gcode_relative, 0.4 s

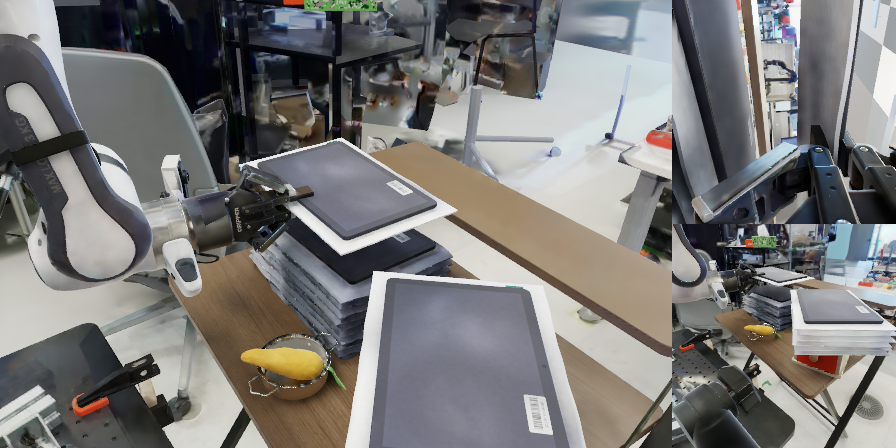R 612 167 194, 99 -17 3, -4 -4 100, 13. Camera 240 -432 572, 50 70 -51, 81 -58 0

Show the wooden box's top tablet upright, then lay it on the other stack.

G91 G1 X1.8 Y-0.1 Z-29.0 A0.2 B5.3 C0.2 S0.2
